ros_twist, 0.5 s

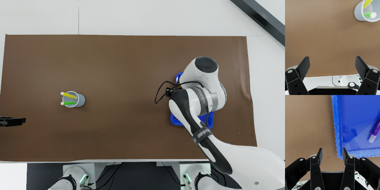R 493 -217 139, -23 3 -97, -27 -96 3, 50. L 402 515 261, 0 0 -100, -9 -100 0, 86. Camera 442 -23 870, 10 -3 -99, -1 -100 3

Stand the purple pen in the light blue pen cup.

right_twist: {linear: {x: 0.023, y: -0.236, z: -0.064}, angular: {x: 0.04, y: 0.18, z: -0.17}}
right_gripper: {position: 0.050}
left_twist: {linear: {x: 0.000, y: 0.000, z: 0.000}, angular: {x: 0.00, y: 0.00, z: 0.00}}
left_gripper: {position: 0.086}
